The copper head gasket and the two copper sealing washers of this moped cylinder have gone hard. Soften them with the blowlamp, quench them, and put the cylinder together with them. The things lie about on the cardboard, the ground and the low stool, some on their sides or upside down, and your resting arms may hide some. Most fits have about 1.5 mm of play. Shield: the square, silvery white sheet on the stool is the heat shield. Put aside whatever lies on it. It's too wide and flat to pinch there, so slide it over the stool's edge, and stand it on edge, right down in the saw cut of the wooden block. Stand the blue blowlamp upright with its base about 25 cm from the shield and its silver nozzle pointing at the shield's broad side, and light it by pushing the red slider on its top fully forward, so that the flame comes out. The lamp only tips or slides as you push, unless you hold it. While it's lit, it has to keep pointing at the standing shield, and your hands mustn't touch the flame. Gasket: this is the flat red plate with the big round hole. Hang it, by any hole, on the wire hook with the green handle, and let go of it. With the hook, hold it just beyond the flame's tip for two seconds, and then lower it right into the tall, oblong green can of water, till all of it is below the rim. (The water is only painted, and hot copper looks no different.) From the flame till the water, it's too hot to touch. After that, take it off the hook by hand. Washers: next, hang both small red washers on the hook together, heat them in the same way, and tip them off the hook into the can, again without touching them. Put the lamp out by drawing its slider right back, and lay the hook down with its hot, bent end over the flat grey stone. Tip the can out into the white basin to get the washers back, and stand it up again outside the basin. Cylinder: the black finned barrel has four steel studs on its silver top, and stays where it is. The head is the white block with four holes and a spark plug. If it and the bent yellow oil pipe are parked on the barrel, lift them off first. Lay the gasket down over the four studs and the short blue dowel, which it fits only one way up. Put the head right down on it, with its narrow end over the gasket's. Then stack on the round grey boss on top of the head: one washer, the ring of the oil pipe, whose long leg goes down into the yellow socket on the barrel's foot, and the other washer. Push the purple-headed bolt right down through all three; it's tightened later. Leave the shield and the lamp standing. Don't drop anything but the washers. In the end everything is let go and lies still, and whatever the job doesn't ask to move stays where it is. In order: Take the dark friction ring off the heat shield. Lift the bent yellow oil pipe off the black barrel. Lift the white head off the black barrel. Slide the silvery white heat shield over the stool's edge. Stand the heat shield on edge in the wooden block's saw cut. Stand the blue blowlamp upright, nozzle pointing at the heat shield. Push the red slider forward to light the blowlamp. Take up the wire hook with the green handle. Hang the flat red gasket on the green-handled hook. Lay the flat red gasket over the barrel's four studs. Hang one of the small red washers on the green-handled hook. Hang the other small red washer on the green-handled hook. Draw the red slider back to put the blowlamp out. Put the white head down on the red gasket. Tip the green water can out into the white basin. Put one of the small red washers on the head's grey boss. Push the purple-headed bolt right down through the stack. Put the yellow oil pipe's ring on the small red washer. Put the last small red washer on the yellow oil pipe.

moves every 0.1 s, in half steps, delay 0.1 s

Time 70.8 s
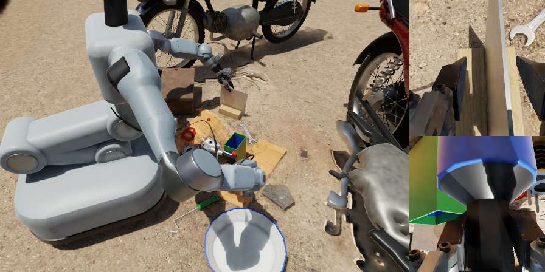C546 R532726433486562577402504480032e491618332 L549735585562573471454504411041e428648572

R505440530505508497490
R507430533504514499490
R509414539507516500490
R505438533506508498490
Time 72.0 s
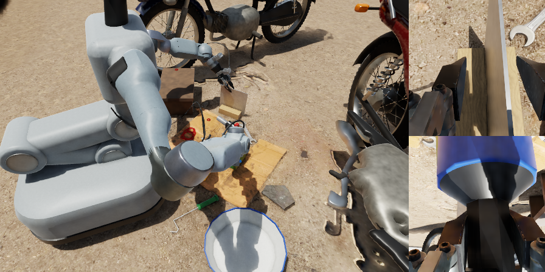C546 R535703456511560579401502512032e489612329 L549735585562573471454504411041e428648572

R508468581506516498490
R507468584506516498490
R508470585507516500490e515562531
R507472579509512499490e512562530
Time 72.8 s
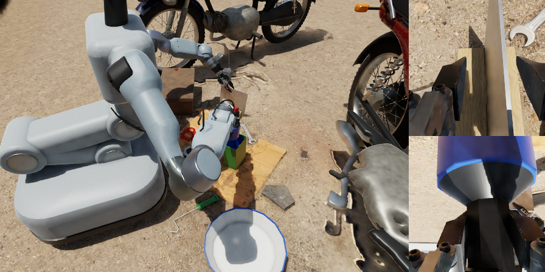C546 R539701484531559575407501538032e496634342 L548735585562573471453504412041e425646574

R507484577506514498490 L463456520
R505486554506510498490 L468458521
R508488545506510498490 L476454504501498502500
R513494546504512499490 L472444490501496502500
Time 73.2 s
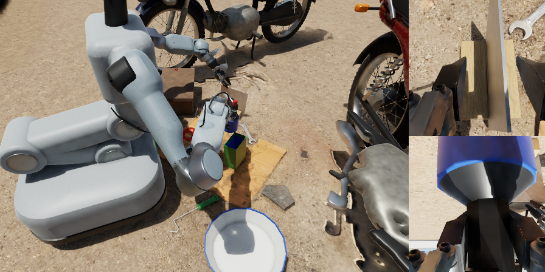C546 R539702492537558572411500545032e498644351 L542728587561574471454503411041e418643576

R510490556506510501490 L471432495504496499500
R509494558504512499490 L480440470505496504460
R514496562506516498490 L494446447506494506460
R508494552507512500490 L502458448504496502471
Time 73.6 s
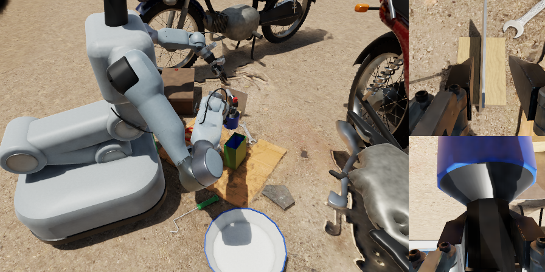C546 R541703503543558569415499553032e498652361 L537717584560577478460505409009e409639579

R508504552506512501490e510528556 L499462448504496502491
R515514559504518499490e510534570 L498464446506492506500
R509524566504518499490 L501460432505494504500
R506532561504518499490 L502464430505496504500
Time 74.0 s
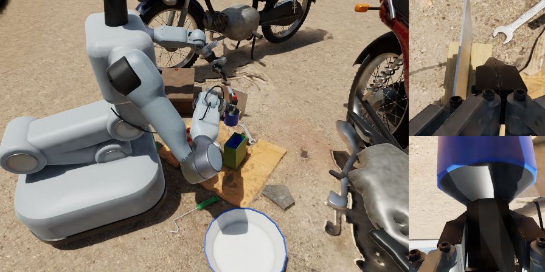C546 R542708513550557565422498562032e498660373 L537711573558580483464506407000e406636581

R508546545504518499490 L500468431505494504500
R505554537506516501490 L501468425505494504500e520398552
R506560527503516501490 L493476435510496508500
R507560522503516501490 L493478435509498506500
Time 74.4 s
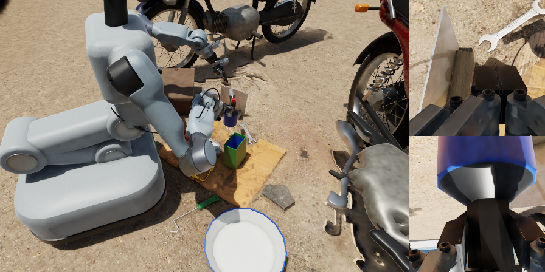C546 R543720519558556559430496572032e493668385 L537705560556582490471508405000e409625586

R504558521503516501490 L494478432508498505500
R504560521503516501490 L494478432509496506500
R504560521504512499490 L496476431509494506500e560440511
R505560518504510499490 L499476429508496505500
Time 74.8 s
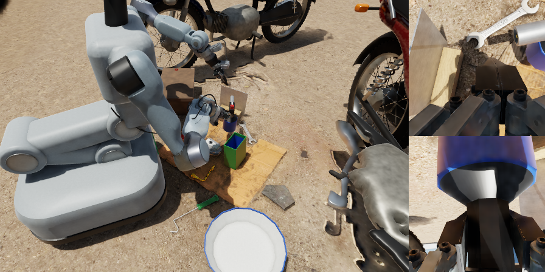C546 R543734523563556553438495579032e488673394 L536702547552585497476511404000e419612589

R505562511502508499490 L499478429506496506500
R504562509 L497480430506496506500
R503534508 L498480432507496503500
R504504507e513494508 L497482430505494504500
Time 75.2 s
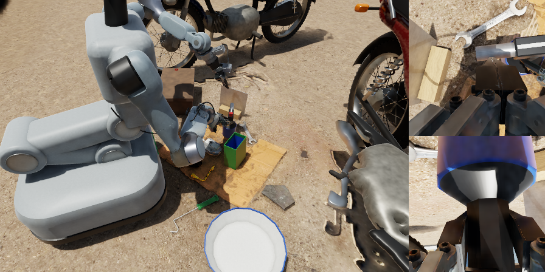C546 R543748522565557550441495581032e486674399 L535698532548587504481515403000e433607588

R506484513e518492505 L499484436503494505500e567484485
R507480514 L500488445505496504500e567472485
R509482511 L499490448508496505500
R507484510 L496494436506494506500
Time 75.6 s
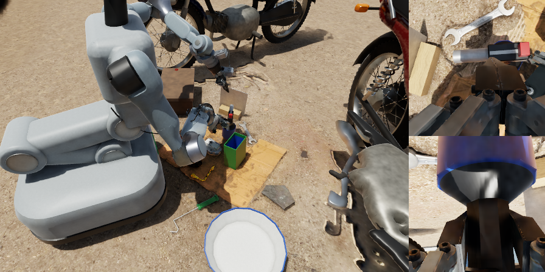C546 R543747523565557551441495581032e486674399 L535697521545589508484517403000e445606585

R507484510 L498498435506492506500
R509484511 L501502447505492504500e577478461
R505486508 L501504458505494504500e566468466
R504490507 L503500486506498501500
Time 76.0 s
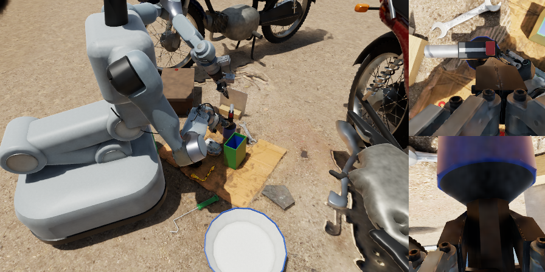C546 R544746523565556551441495581032e487674400 L534697509541590514489520403000e460604577

R502492506e514494503 L503502486504498502500
R503492505e516492502 L500504486504496502500e535476477
R503492505 L501504480501496502500e537470476
R502494503 L502502489504498502500
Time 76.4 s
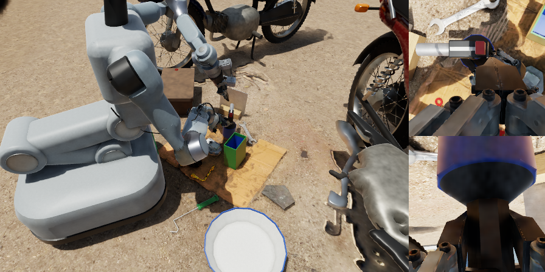C546 R544746524565556551441495581032e488673400 L534698505539591516491521403000e466602574

R502494503 L502502492
R502494503 L502502489503498501500
R502494503 L501504490501496502500e525478479
R502494503 L498504487501496502500e526472478
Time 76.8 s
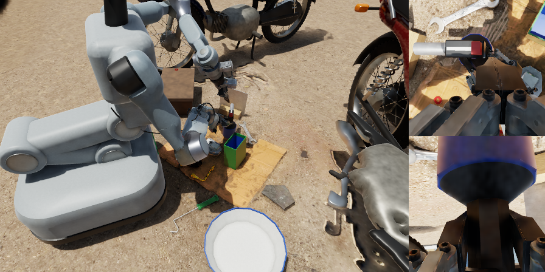C546 R544746523565556551441495581032e489673400 L534700502537591517492522403000e470599571

R502494503
R502494503e511494502
R502496503e510496501 L501498504
hold
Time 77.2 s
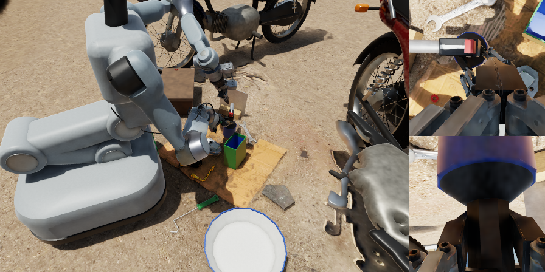C546 R544746524565556552441494581032e489673400 L534699502537591519493523403000e473597568

hold
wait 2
R500506500
R498512501
R498514501
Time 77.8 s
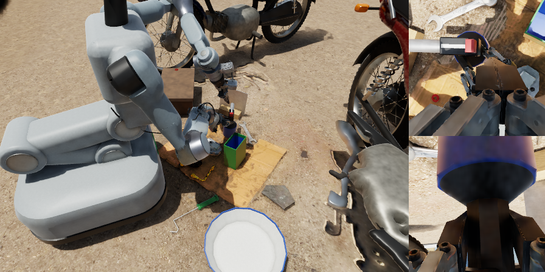C546 R544746524566555552441494581032e490673400 L534699502537591519493523403000e473597568

R496514501
R496516501
R496516501
R496516501
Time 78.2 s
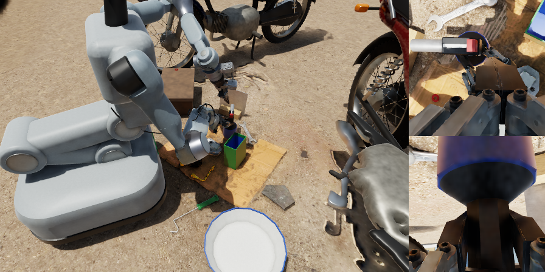C546 R544748524565555552441494581032e489673401 L534699502537591519493523403000e473597569

R497516499
R496518498e508496505
R496516498e508496505
R498512501
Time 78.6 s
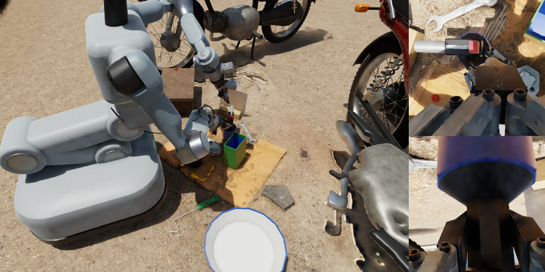C546 R544751524565555552441494581032e490673402 L534699502537591519493523403000e473597569

R500512500
R500500500
R500500500500500500490
hold
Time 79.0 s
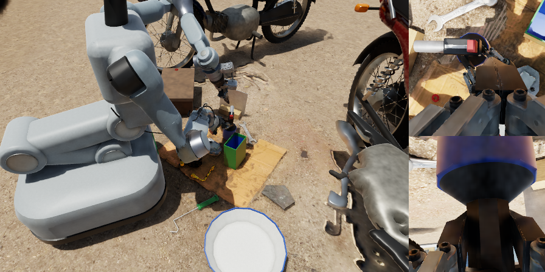C546 R544751525566555552441494581032e490673403 L534699502537591519493523403000e473597569

hold
R499504498500500500514
R499504498500500500512
R497504499498500501509
